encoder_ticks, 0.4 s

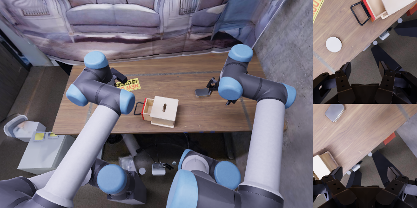R joints -204 -116 115 -89 -90 18, 335 -253 321, -1 0 -100, -68 -74 1, 85. L joints -203 -116 116 -90 -91 19, 331 251 313, -2 -2 -100, -67 -74 2, 55. Camera -124 39 1057, 51 1 -86, -2 -100 -3
-272,734,3358,1031,1023,2257,85,-261,731,3370,1025,1012,2262,55

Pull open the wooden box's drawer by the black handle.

-272,734,3357,1031,1023,2257,85,-261,730,3371,1023,1012,2262,30
